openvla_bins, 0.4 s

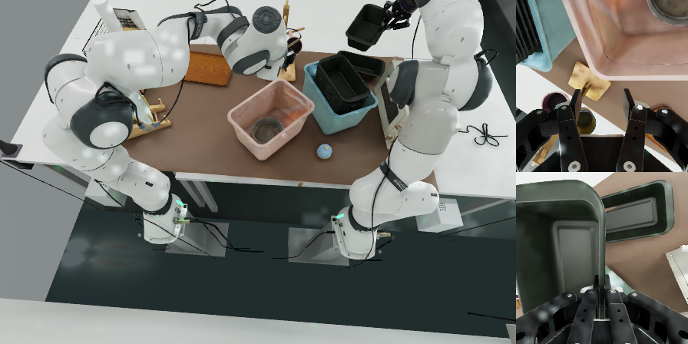R 519 -593 993, -29 23 93, 80 59 10, 8. L 79 -380 913, 16 -4 99, -85 49 16, 52. Camera 951, 1 -42 -91

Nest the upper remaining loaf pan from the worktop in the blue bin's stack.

100 153 115 128 105 76 0 83 129 124 128 128 127 169
